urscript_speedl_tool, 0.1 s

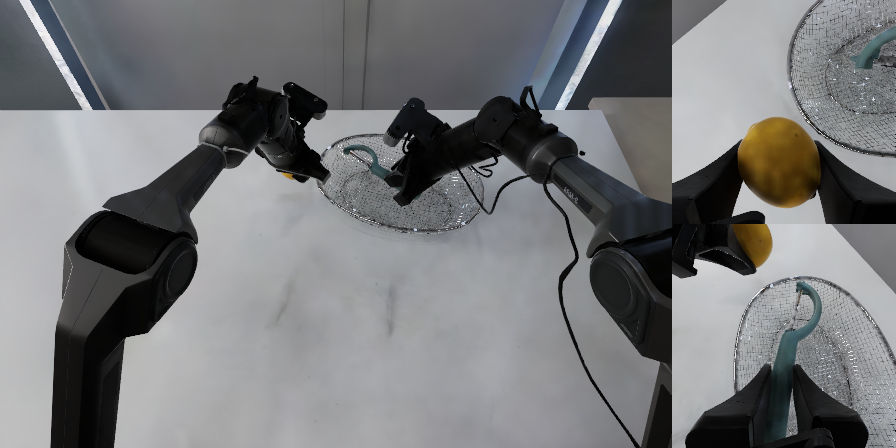R 98 578 502, -52 79 33, 51 -3 86, 19. L -72 601 548, 11 90 41, 81 16 -57, 55. Camera 714, 0 82 57, 100 0 0

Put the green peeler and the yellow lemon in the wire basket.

speedl(in_tool([-0.058, 0.090, -0.028, -0.08, 0.17, -0.15]), a=5) # right
rq_move(240) # right
speedl(in_tool([0.077, 0.109, -0.007, 0.02, 0.04, -0.05]), a=5) # left
rq_move(143) # left
